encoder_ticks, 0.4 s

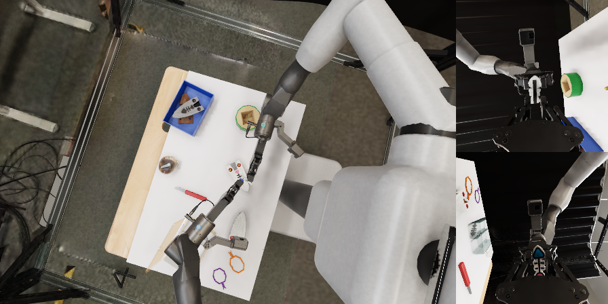R joints 64 55 -126 -97 -53 -12 -63, 254 -38 224, 8 99 14, -3 -14 99, 21. L joints -73 39 112 -81 68 -49 53, 284 -17 230, -44 -88 -17, 12 13 -98, 16. Camera 325 -62 927, 2 -6 -100, -97 -25 -1
2774,2674,612,948,1444,1908,1330,21,1218,2489,3318,1130,2818,1488,2650,16

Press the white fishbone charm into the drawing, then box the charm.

2774,2674,612,948,1444,1908,1330,0,1220,2481,3321,1125,2805,1495,2635,15
